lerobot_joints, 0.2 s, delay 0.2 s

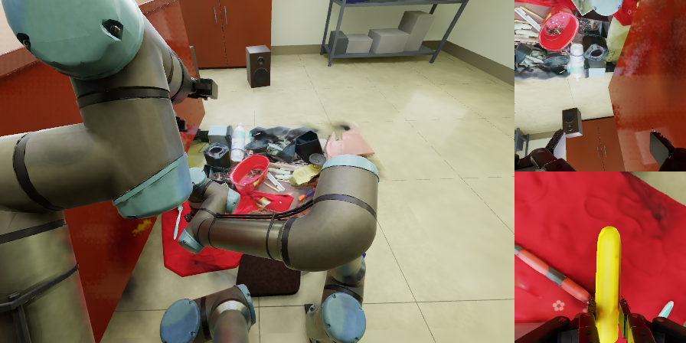R joints -25 -106 -106 -49 90 32, 373 247 100, 6 15 -99, -55 83 10, 26. L joints -75 -55 -83 -77 84 15, 348 152 689, 82 11 -56, -3 99 15, 88. Camera -80 -2 889, 68 0 -73, -2 -100 -2
{"right_j1.pos": -25.1, "right_j2.pos": -105.7, "right_j3.pos": -106.3, "right_j4.pos": -48.7, "right_j5.pos": 90.2, "right_j6.pos": 32.3, "right_grip.pos": 29, "left_j1.pos": -75.3, "left_j2.pos": -54.7, "left_j3.pos": -82.9, "left_j4.pos": -76.9, "left_j5.pos": 83.9, "left_j6.pos": 14.7, "left_grip.pos": 100}

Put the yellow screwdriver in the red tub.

{"right_j1.pos": -36.7, "right_j2.pos": -104.0, "right_j3.pos": -105.7, "right_j4.pos": -42.9, "right_j5.pos": 89.1, "right_j6.pos": 17.4, "right_grip.pos": 0, "left_j1.pos": -75.3, "left_j2.pos": -54.7, "left_j3.pos": -82.9, "left_j4.pos": -76.9, "left_j5.pos": 83.9, "left_j6.pos": 14.7, "left_grip.pos": 100}
